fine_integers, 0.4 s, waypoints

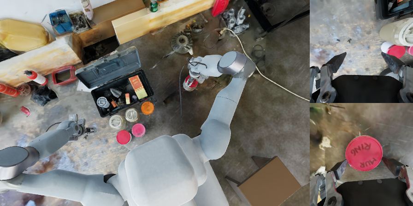R 399 -452 134, 0 -2 -100, -58 81 -1, 96. L 337 350 236, 0 0 -100, -26 -96 0, 100. Camera 101 -19 1476, 18 -9 -98, -42 -91 0
39896,-45181,13367,9606,-29874,234,9579,33680,35026,23623,31099,-4159,-3,10026

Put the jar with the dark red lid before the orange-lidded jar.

32698,-30907,13393,3639,-31152,1,7102,33681,35028,23622,31108,-4181,1,10128
